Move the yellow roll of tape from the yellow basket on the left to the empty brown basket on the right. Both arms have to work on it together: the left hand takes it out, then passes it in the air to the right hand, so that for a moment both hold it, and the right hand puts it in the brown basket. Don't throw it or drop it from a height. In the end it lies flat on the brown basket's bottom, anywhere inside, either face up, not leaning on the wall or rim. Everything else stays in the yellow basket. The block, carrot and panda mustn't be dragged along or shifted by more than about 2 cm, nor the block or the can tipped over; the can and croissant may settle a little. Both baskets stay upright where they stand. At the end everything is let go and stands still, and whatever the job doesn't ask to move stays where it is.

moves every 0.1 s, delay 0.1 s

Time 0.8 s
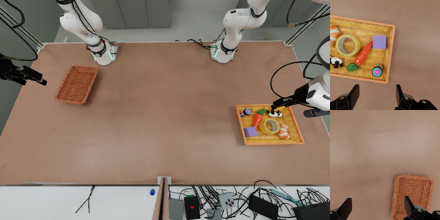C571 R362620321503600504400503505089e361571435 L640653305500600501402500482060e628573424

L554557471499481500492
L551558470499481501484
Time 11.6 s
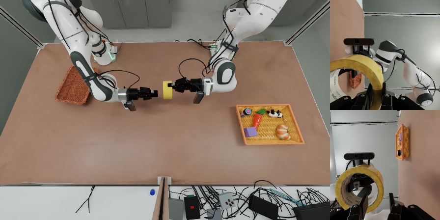C571 R486680340600500502500600500040e380589404 L501658341400500498500400500018e614577417

hold
hold
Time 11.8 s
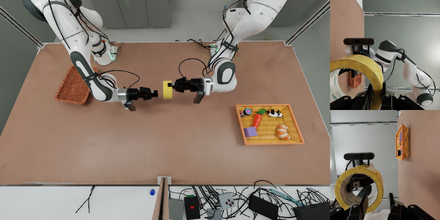C571 R486680340600500502500600500040e380589405 L502658341400500498500400500018e614577418

hold
R510500500
R519501499
R529501499
R536501499
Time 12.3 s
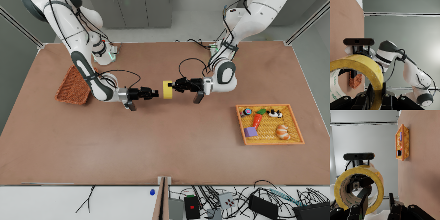C571 R488680340600500502500600500040e381589405 L502658341400500498500400500018e614577418

R534503499
R530504498
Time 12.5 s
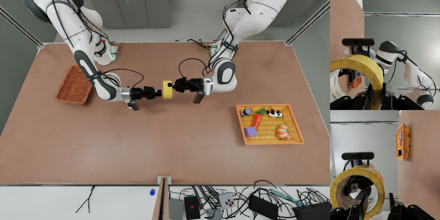C571 R495679341600501502499600500040e383590405 L502658341400500498500400500018e614577418

R522504496
R517504495
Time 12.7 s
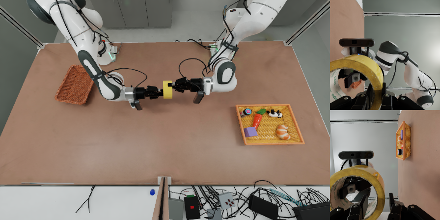C571 R498680341600501503499600500040e384591404 L502658341400500498500400500018e614577418

R511503494
R507502495
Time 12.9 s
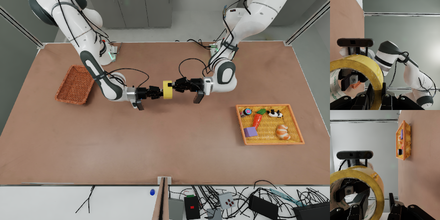C571 R500680341600501503499600500040e385591404 L502658341400500498500400500018e614577418

R504502495
R503502496
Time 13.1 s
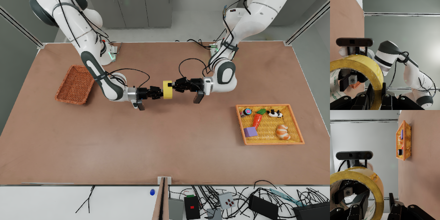C571 R501680341600501503499600500040e386592403 L502658341400500498500400500018e614577418

R502502496501500500494
R502502497501500500494
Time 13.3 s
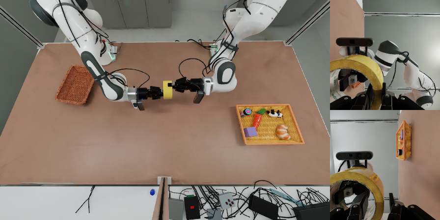C571 R501680341600501503499600500040e386592403 L502658341400500498500400500018e614577418

R502502497501500499491
R502501498
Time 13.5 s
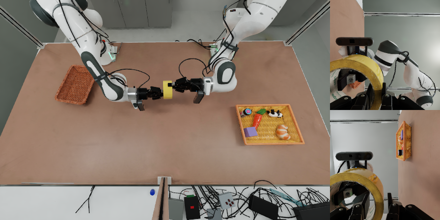C571 R501680340600500502500600500034e386592403 L502658341400500498500400500018e614577418

R502501499501500500465
R501500499501500500469
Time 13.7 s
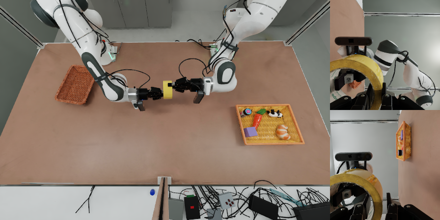C571 R502681340600500502500600500031e386593403 L502658341400500498500400500018e614577418

R500498500500500500469
R499500500500500500481
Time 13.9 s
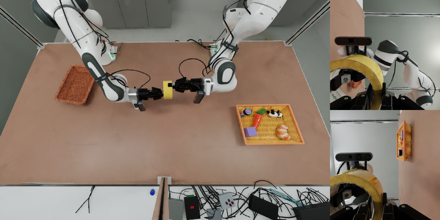C571 R502680340600500503500600500019e386593402 L502658341400500498500400500018e614577418

R499500500500500500481
R499500500500500500481
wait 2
L499499500500500500526
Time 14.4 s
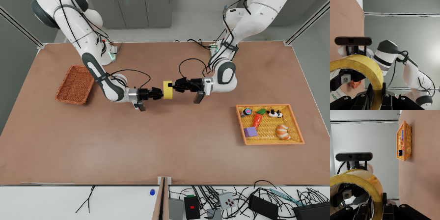C571 R502680340600500503500600500019e386593402 L502658341400500498500400500018e614577418

L499499500500500500526
L500499500500500500526
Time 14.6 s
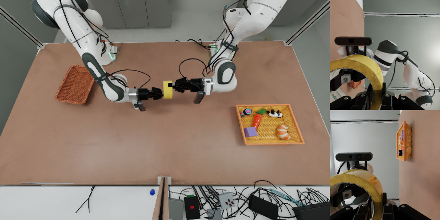C571 R502681340600500502500600500019e386593402 L502658341400500498500400500023e614577418

L501501499500500499516
R486497501 L513503499500499499505
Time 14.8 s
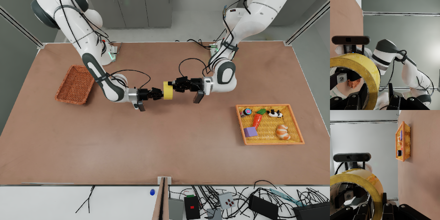C571 R502681340600501502499600500019e386593402 L501657341400499498501400500042e614577418

R473496500 L523503499
R450496501500500501490 L540503500
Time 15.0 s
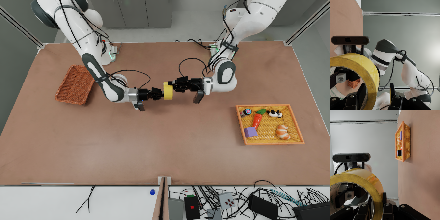C571 R501682339600501502499600500019e386593402 L502657341400499498501400500044e614577418

R429494503 L553503502
R411495507499499507490 L561503506500501499540
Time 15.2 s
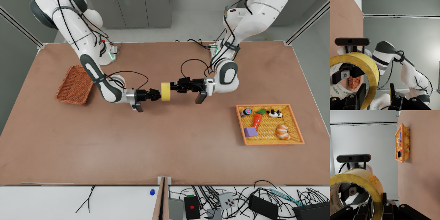C571 R496683338600501501499600501019e384593402 L506657339400499497501400500044e615576418

R401492512499499512490 L562503509500502498540
R399489518499498518490 L552504510500502497540
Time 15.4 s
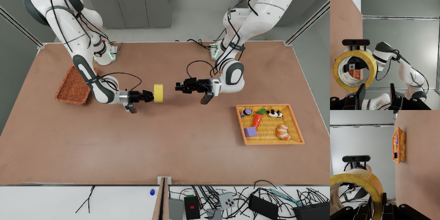C571 R484685336600504501496600501018e380590403 L514657338400498496502400500051e617575420

R401485523499498521490 L541504511501502497532
R404485527499498524490 L525505511501502497520
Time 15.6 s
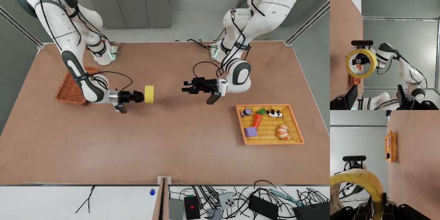C571 R469686336599513501487599500018e375586407 L522657338400498496502400500075e619574422

R406488528499499525490 L514505511501503497508
R407491530499500525490 L507506511500503497500
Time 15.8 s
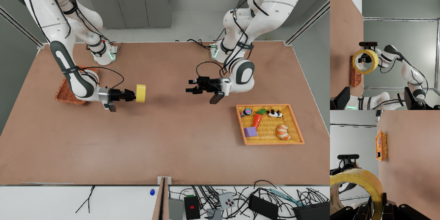C571 R455685338597525502475597500018e371580414 L525656339400498495502400500089e620574423

R407494531499500525490 L506506510500503498500
R407497533499500525490 L506506509500502498500
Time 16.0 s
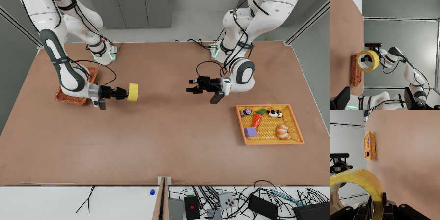C571 R441685340593538502462593500018e367576422 L525656339400498496502400500089e620573423

R407498533499500525490 L506506509500502498500
R408498534499500524490 L506505507
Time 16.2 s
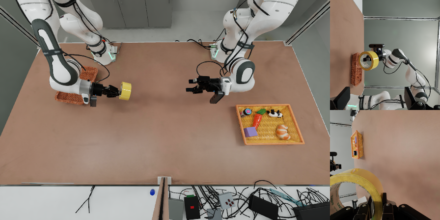C571 R427686343587550502450587499018e364573429 L525657340400499497501400500089e620573423

R410499534499500524490 L505502504
R411500535499500524490 L503500502
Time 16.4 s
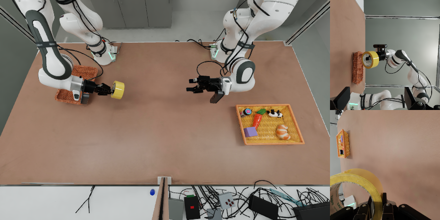C571 R413688346579561502439579499018e362571436 L526658341400500497500400500089e620573423

R412501536498500524490
R413502538498500524490
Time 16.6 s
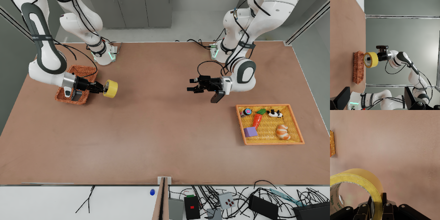C571 R400689349571571503429571499018e360570442 L527658341400500497500400500089e620573424

R413503539498500524490
R414504540498500524490
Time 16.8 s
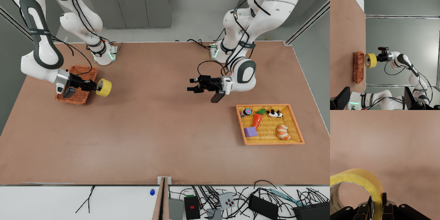C571 R386691353561579502421561499018e360569448 L527658341400500497500400500089e620573424

R415506540498500524490
R416508541498500524490
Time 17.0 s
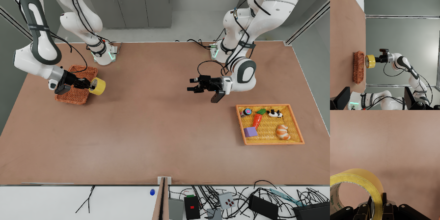C571 R369693358547588502412547498018e359569454 L527658341400500497500400500089e620573424

R417510541498500524490
R418513542498500524490
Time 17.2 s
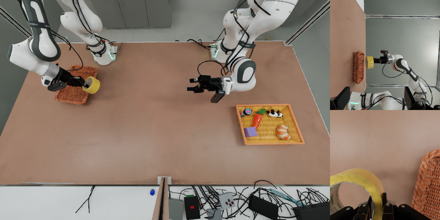C571 R359695362539592502408539498018e360569458 L527658341400500498500400500089e620573424

R419515543499500524490
R420519544499499523490
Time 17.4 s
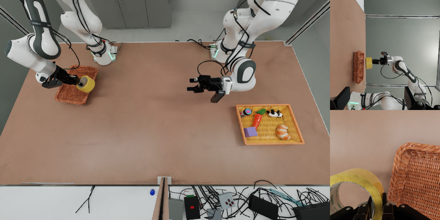C571 R346698366527596501404527499018e361569461 L527658341400500498500400500089e620573424

R422522544499499523490
R428527541499499518490
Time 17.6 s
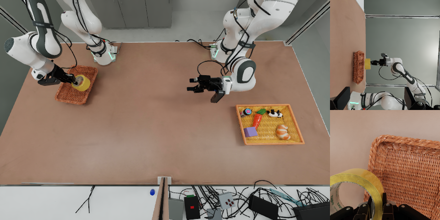C571 R334701371515599501401515499018e362569462 L527658341400500498500400500089e620573424

R435531540499499514490
R449535533499499508490
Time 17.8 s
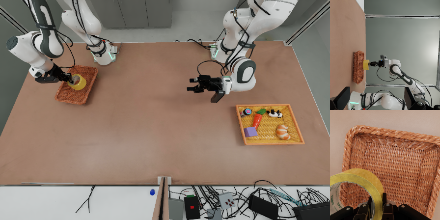C571 R322705377505600500400505499018e362569462 L527658341400500498500400500089e620573424

R459540527500498504490
R474544519501496501490
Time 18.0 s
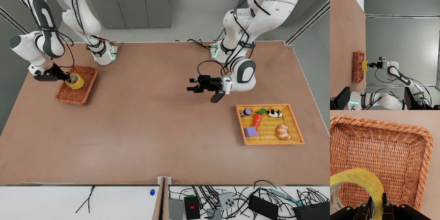C571 R315710381501600498400501501018e361569460 L527658341400500498500400500089e620573424

R484545513503496500490
R491540508503496500490
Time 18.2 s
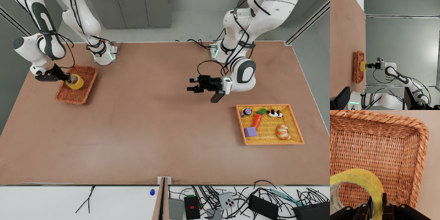C571 R311715383500600498400500501018e358569455 L527658341400500498500400500089e620573424

R496534506502496500490
R498526503502496500490
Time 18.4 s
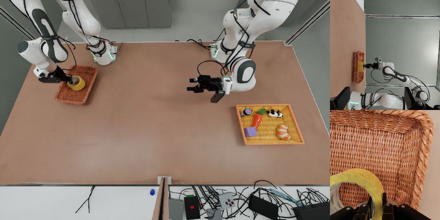C571 R310722384500600499400500501018e354569449 L527658341400500498500400500089e620573424

R499520502501496499490
R499511500501497499490
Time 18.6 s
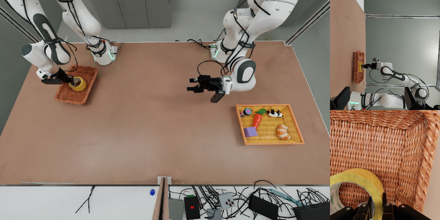C571 R310726385499600500400499500018e352570444 L527658341400500498500400500089e620573424

R500506499500497499490
R500503499
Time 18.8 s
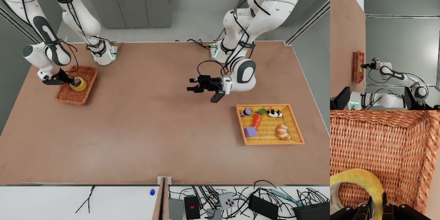C571 R309727385500600500400500500019e351570442 L527658341400500498500400500089e620573424

R501503500
R501503500
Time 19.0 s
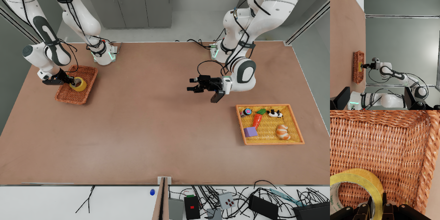C571 R309727385500600500400500500019e351570442 L527658341400500498500400500089e620573424

R501503500
R501503500
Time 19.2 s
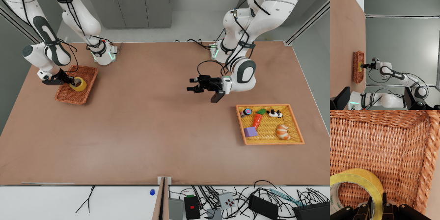C571 R309727385500600500400500499019e351570442 L527658341400500498500400500089e620573424

R501503500
R501503501
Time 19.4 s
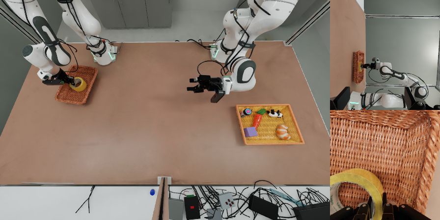C571 R309727385500600500400500498018e351570442 L527658341400500498500400500089e620573424

R501503501
R501503501
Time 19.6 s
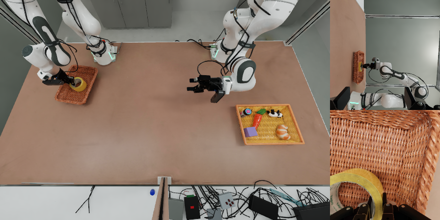C571 R309727384500600499400500498018e351570442 L527658341400500498500400500089e620573424

R501502502
R501502502
R501502502
R501502501501500500519
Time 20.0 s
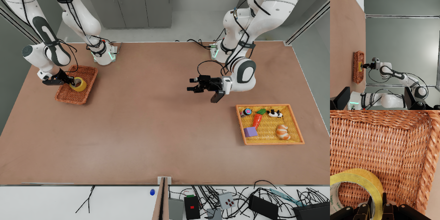C571 R309727384500600499400500498018e351570442 L527658341400500498500400500089e620573424

R500501500501500500519
R500500500501500500519
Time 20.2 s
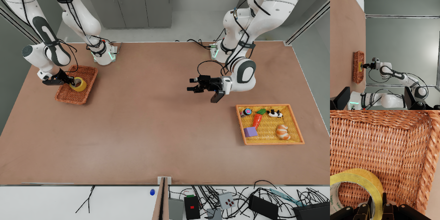C571 R309727384500600500400500498022e351570441 L527658341400500498500400500089e620573424

R500499500501500500513
R500487500
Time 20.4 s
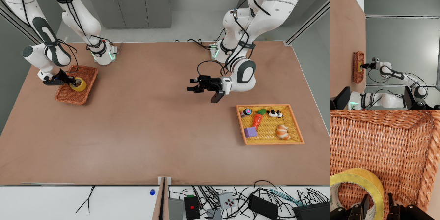C571 R309728384500600500400500497037e350571441 L527658341400500498500400500089e620573424

R500475500
R500456501
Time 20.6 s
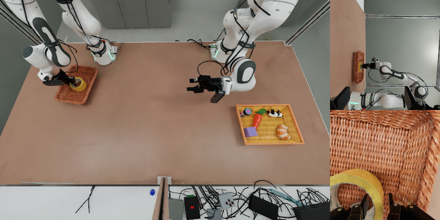C571 R309728384500600500400500497038e350571441 L527658341400500498500400500089e620573424

R501439502
R502425504499501501540
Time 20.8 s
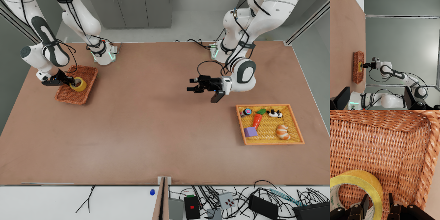C571 R309725383501600501400501497038e352570443 L527658341400500498500400500089e620573424

R502418507498501502540
R502425511499501502540
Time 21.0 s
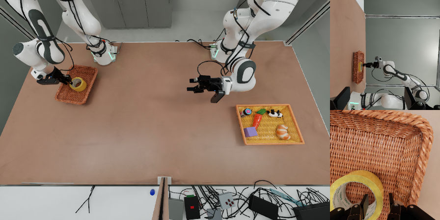C571 R309716381502600501400502496045e355569451 L527658341400500498500400500089e620573424

R500435514499502503538
R499456515500502503526
